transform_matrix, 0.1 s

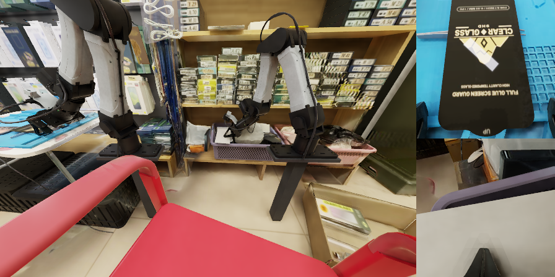R 277 -66 306, 17 72 -67, 96 -27 -5, 0. L 68 625 455, 6 80 -60, 100 -7 0, 97. Camera -393 12 669, 87 3 -50, 3 -100 -1
right matrix: 0.220 0.961 0.168 0.277 0.638 -0.272 0.720 -0.066 0.738 -0.051 -0.673 0.306; gripper: 0.000
left matrix: 0.042 0.998 0.055 0.068 0.602 -0.069 0.795 0.625 0.797 0.000 -0.604 0.455; gripper: 0.097

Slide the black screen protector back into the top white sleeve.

right matrix: 0.278 0.950 0.141 0.261 0.691 -0.300 0.658 -0.080 0.668 -0.086 -0.740 0.285
left matrix: 0.041 0.997 0.064 0.072 0.591 -0.076 0.803 0.653 0.806 0.005 -0.592 0.461; gripper: 0.098
